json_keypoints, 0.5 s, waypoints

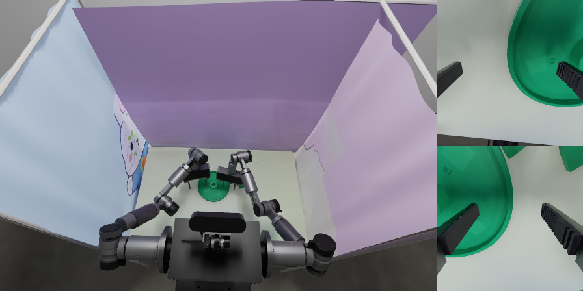R 416 -70 52, -12 2 -99, -22 -97 1, 61. L 417 119 55, -22 -5 -97, 23 -97 0, 92. Camera -113 4 1416, 52 0 -86, 3 -100 2
{"right": {"points": [430.6, -72.2, 171.0, 425.1, -30.0, 51.6, 407.0, -109.2, 52.1]}, "left": {"points": [443.4, 125.6, 171.6, 430.5, 65.0, 54.6, 404.3, 173.9, 54.7]}}

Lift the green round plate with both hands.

{"right": {"points": [433.2, -73.1, 157.5, 424.1, -46.9, 38.3, 413.3, -94.0, 38.5]}, "left": {"points": [444.3, 125.7, 156.8, 425.5, 90.2, 39.8, 411.1, 148.5, 39.9]}}
